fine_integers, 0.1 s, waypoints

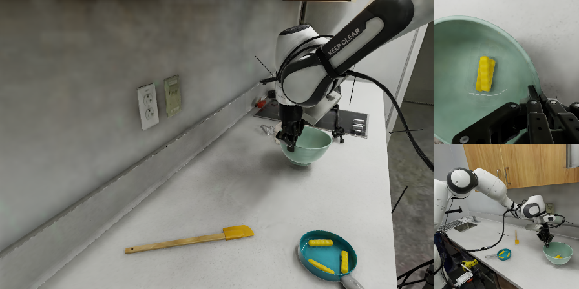R 637 -146 96, -3 -23 -97, 9 97 -23, 3. Camera 367 553 482, 55 -69 -47, -78 -63 1
63743,-14620,9618,-1409,-30969,3573,327

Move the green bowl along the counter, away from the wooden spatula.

63368,-17372,9822,-993,-31125,3333,52
